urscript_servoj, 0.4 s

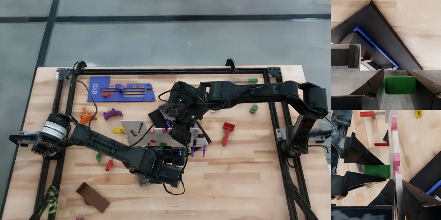R joints -10 104 80 -35 -19 13, 24 -6 164, -23 55 -80, 90 -19 -39, 6. L joints -18 121 91 -56 -39 76, -18 30 104, 58 -26 -77, 10 96 -25, 22. Camera -310 11 1041, 43 1 -90, 0 -100 -1
servoj([-0.1695, 1.8115, 1.4021, -0.6140, -0.3354, 0.2335]) # right
rq_move(236) # right
servoj([-0.3072, 2.1107, 1.5892, -0.9687, -0.6758, 1.3224]) # left
rq_move(184) # left

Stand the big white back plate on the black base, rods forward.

servoj([-0.1715, 1.8104, 1.3949, -0.6089, -0.3358, 0.2316]) # right
rq_move(255) # right
servoj([-0.3073, 2.1107, 1.5980, -0.9776, -0.6757, 1.3219]) # left
rq_move(142) # left
